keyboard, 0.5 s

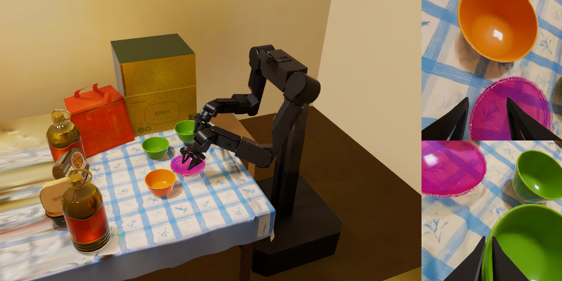R -87 1136 1726, -55 67 -50, -79 -22 57, 8. L -117 1130 1441, -52 84 -15, -61 -24 75, 47. Camera 1243, 0 56 83, 100 0 0

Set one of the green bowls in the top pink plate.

R> d8 r18 s56 q4 x8 L> a35 r10 s44 k3 e3 j4
